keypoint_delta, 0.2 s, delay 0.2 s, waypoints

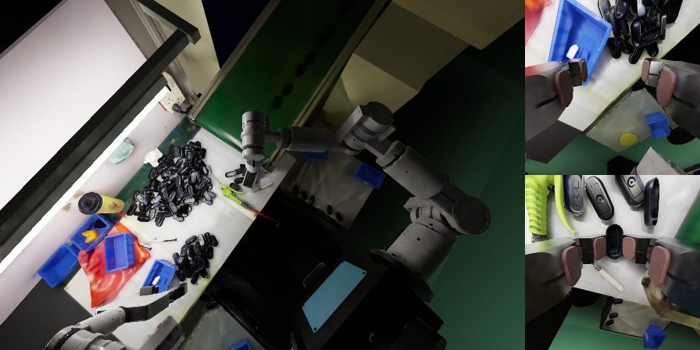R -40 1026 189, -4 100 2, 33 0 94, 28. L -362 924 -270, 6 100 -6, 100 -5 8, 102. Camera 1037, 1 98 21, 100 -1 0

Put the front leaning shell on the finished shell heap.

R500473502501500504498500496 L500500500500499500500499500
